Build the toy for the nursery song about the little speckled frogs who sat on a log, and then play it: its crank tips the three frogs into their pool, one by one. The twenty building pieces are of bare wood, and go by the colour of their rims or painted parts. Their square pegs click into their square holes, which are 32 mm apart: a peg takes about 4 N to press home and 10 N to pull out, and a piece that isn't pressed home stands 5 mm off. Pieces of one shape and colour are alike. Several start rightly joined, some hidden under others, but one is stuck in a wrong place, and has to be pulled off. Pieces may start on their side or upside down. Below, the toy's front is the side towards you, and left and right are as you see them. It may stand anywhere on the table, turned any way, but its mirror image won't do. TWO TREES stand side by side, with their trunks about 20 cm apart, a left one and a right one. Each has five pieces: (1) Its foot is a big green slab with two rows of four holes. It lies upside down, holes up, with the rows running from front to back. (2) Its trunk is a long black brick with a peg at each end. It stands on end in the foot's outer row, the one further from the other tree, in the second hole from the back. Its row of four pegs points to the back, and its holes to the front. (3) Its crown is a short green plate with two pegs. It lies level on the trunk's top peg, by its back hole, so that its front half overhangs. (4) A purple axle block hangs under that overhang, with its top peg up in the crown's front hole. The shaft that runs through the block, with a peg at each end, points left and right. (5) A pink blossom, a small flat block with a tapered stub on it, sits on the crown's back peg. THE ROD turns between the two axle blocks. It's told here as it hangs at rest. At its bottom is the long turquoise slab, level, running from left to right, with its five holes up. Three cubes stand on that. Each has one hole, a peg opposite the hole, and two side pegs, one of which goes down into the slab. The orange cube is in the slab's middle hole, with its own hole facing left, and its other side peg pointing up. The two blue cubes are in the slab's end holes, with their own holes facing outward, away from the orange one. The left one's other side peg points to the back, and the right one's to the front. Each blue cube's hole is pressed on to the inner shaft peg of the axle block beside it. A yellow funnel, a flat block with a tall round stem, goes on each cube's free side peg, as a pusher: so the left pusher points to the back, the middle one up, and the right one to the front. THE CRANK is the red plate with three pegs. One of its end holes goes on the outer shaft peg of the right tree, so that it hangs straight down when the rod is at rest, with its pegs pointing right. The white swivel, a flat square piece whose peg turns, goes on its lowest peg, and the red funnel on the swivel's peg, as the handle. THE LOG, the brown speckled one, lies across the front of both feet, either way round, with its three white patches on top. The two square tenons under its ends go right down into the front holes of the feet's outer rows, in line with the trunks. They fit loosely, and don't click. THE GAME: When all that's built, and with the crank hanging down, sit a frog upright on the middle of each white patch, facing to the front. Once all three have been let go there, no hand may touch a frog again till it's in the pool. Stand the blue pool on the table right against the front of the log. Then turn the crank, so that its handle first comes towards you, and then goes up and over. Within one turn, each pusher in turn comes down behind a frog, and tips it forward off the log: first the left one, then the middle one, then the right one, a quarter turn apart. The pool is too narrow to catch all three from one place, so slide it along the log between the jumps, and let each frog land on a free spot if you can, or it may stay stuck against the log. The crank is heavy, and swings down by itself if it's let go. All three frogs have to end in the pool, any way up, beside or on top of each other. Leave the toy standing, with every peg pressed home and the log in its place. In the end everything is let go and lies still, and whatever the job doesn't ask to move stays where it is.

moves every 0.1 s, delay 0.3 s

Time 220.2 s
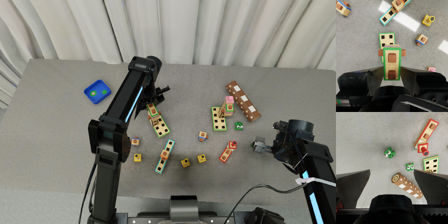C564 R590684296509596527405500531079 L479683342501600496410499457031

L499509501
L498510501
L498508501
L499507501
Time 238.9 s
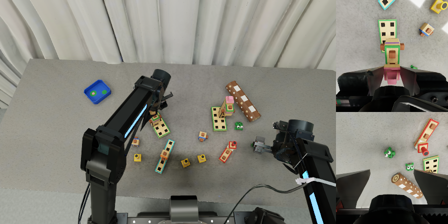C564 R590684296509596527405500531079 L479685341489597522411500454031

L497499501
L497499501
L497499500
L497498501
L498499500
L498499500
L498499500
L498499500
L498499500
L498499500
L498499500
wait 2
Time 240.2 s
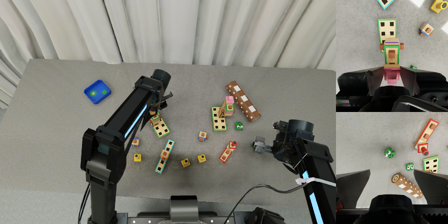C564 R590684296509596527405500531079 L479685341488597522412500453031

hold
hold
hold
hold
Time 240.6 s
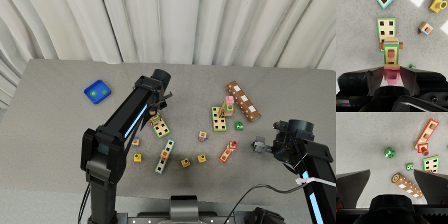C564 R590684296509596527405500531079 L478685341487597522412499453031

L501501500
L501502500
L501503500
L501503500500499499490
L501502500
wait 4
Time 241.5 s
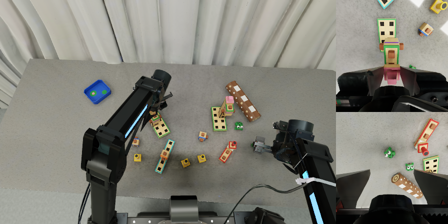C564 R590684296509596527405500531079 L479685341487597522412499452031

hold
hold
hold
hold
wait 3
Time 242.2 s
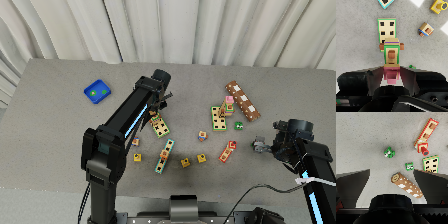C564 R590684296509596527405500531079 L479686341488597522412500452031

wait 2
L499501500499501500490
L499502500
L500504500
L500504500
L500506499
L500506498498501500490
L500506497
L500507495497501500490
